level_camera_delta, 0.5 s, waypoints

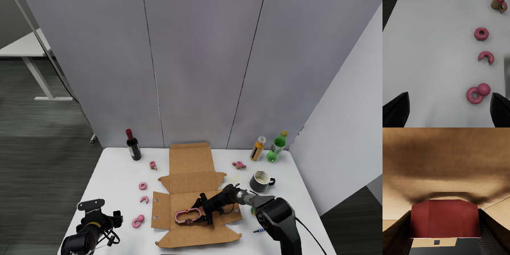R 28 921 328, -71 69 -15, 20 -1 -98, 55. L -312 728 252, -12 79 60, 98 0 20, 79. Camera 945, 1 71 71, 100 -1 0

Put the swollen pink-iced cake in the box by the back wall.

R500504504501501499494 L497502498497499500501
